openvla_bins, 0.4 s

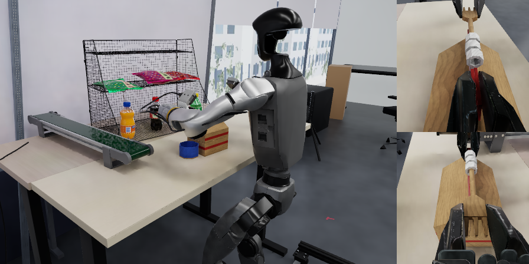R 97 -92 1200, -69 58 -44, -67 -26 70, 19. L 14 -57 1132, 71 4 70, 68 25 -69, 6. Camera 443, 1 -95 -32

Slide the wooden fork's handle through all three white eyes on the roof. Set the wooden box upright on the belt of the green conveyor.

123 129 123 128 128 128 2 128 128 128 128 128 128 15
